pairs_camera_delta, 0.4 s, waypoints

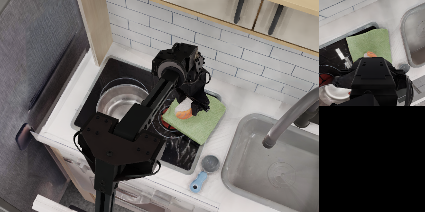R 62 -5 875, 11 54 84, 69 57 -45, 31. Camera 856, 0 -42 -91

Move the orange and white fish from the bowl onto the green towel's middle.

position x=+12 y=+4 z=+14 rotation rx=-0.3 ry=+0.7 rz=-0.6 grip=-11
